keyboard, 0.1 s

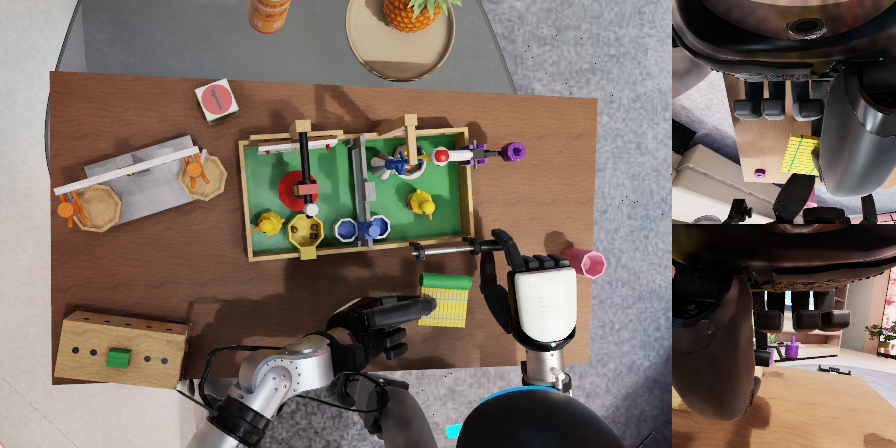R 378 792 -70, -6 71 70, 5 70 -71, 34, tips -30 -70 206, -28 -122 215, -11 -72 124, 12 -75 124, 33 -86 130. L 280 778 -145, 96 1 28, -1 100 -1, 4, tips 3 91 194, 4 112 201, 10 76 122, 32 81 120, 54 87 122. Camera 1016, 18 98 -5, 98 -18 0

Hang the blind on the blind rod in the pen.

R> x5 L> x4
